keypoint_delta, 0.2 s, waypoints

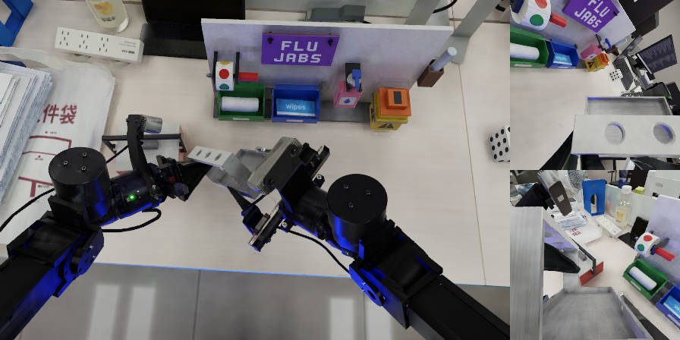R -3 548 178, -76 33 56, 60 0 80, 70. L -68 570 197, 82 32 48, 52 -77 -37, 3. Camera 759, 1 95 31, 100 -1 0

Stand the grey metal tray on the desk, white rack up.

R500500500506500507494500492 L500500500498503502502496498
